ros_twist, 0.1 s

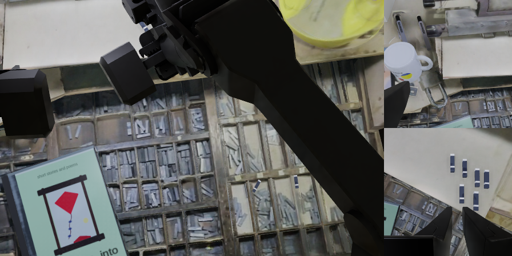R 429 22 179, 45 25 -86, 50 -87 1, 9. L 349 224 276, 76 -2 -65, -1 -100 2, 86. Camera 98 12 797, 33 -2 -94, -5 -100 0

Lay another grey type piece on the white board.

right_twist: {linear: {x: -0.047, y: -0.019, z: 0.034}, angular: {x: 0.04, y: -0.13, z: -0.02}}
right_gripper: {position: 0.011}
left_twist: {linear: {x: 0.000, y: 0.000, z: 0.000}, angular: {x: 0.00, y: 0.00, z: 0.00}}
left_gripper: {position: 0.086}
